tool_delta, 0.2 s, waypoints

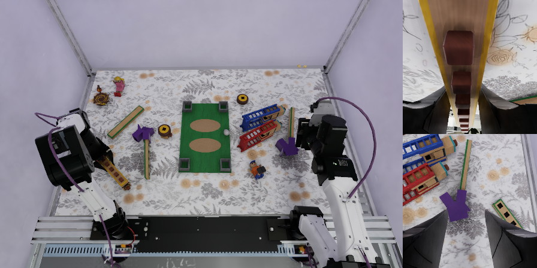R 346 748 443, 11 50 86, 99 -10 -7, 48. L -378 928 407, 9 99 -11, 70 1 71, 31. Camera 944, -1 86 51, 100 1 0

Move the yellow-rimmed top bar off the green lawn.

R478500508504481513501 L500500501500500501469
